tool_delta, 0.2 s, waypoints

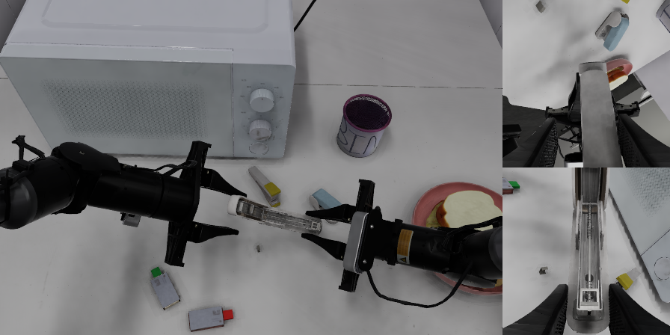R 111 613 306, -82 42 40, 21 -43 88, 29. L -16 544 292, 81 58 12, 20 -45 87, 44. Camera 708, 2 83 56, 100 -2 0

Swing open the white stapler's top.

R496499500500497499486 L497501499500499500501
